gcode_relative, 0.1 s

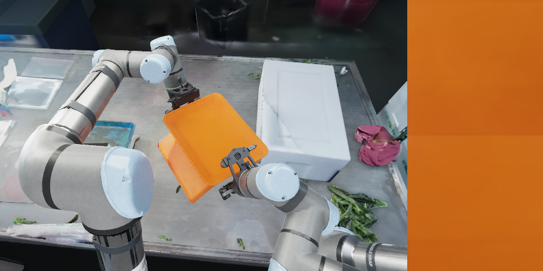R 319 -95 215, 36 23 -90, 54 -84 0, 53. L 548 52 216, -39 -24 -89, -53 85 0, 52. Camera 2 -32 956, 56 4 -83, 3 -100 -3

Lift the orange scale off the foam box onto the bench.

T1 G91 G1 X-1.1 Y2.8 Z-2.6 A-0.2 B0.0 C-1.1 S52.8
T2 G91 G1 X1.6 Y-2.2 Z-2.2 A-0.1 B0.0 C-1.1 S52.4
